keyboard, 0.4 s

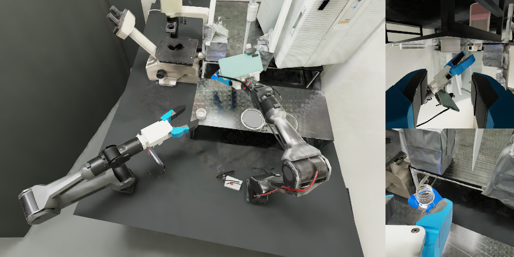R 170 695 643, -19 55 81, 97 0 22, 74. L 1 686 422, 80 14 58, -59 -1 81, 66. Camera 907, 2 88 47, 100 -2 0

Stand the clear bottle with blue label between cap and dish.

R> x1
